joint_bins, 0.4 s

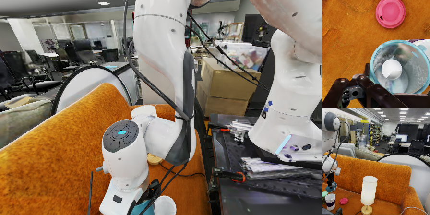R joints 9 49 15 -121 -59 162 -52, 435 240 225, 4 -9 -99, -80 -60 2, 80. Camera 293 443 718, 23 -86 -46, -97 -24 -4

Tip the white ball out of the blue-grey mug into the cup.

98 133 148 107 136 146 109 116
